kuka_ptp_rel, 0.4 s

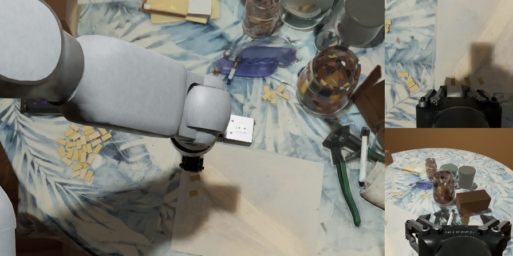R joints -121 72 70 136 20 -31 -37, 306 -330 186, 80 23 -56, 28 -96 1, 102. L joints 143 85 -64 -97 -83 34 13, 376 29 31, 0 -1 -100, -99 13 0, 30. Camera 136 31 1041, 29 0 -96, 1 -100 0

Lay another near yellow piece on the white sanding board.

L: PTP_REL {A1 -5.17, A2 -6.51, A3 5.86, A4 -7.21, A5 7.45, A6 -4.86, A7 1.42}
L: GRIP(30.7)
